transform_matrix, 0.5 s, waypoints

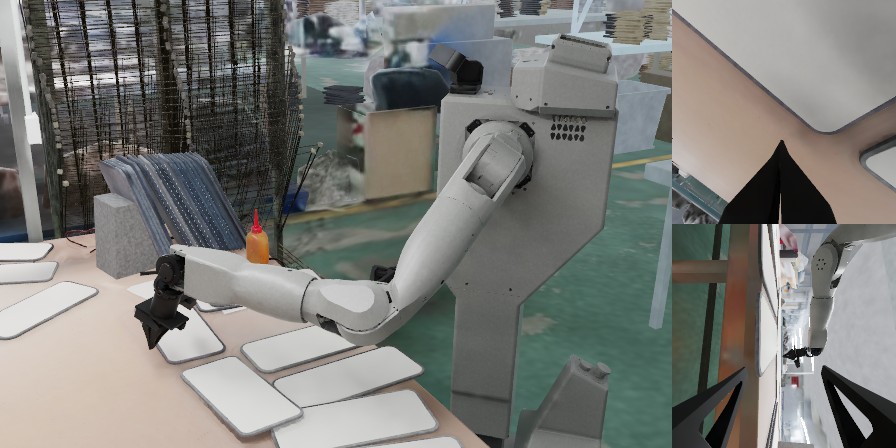R 285 117 43, 23 97 1, 0 -1 100, 88. L 693 490 44, 33 3 -94, -94 13 -33, 0. Base. Head 25 57. Camera -172 1828 895, 29 -89 -34, -95 -31 0
right matrix: -0.974 0.001 0.226 0.285 0.226 -0.006 0.974 0.117 0.002 1.000 0.006 0.043; gripper: 0.088
left matrix: -0.116 -0.936 0.333 0.693 -0.991 0.134 0.032 0.490 -0.074 -0.326 -0.942 0.044; gripper: 0.000
base: 0.000 0.000 0.000
head: 0.438 0.999

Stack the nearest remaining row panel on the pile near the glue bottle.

right matrix: -0.991 -0.006 0.134 0.250 0.134 -0.002 0.991 0.151 -0.006 1.000 0.003 0.051; gripper: 0.089
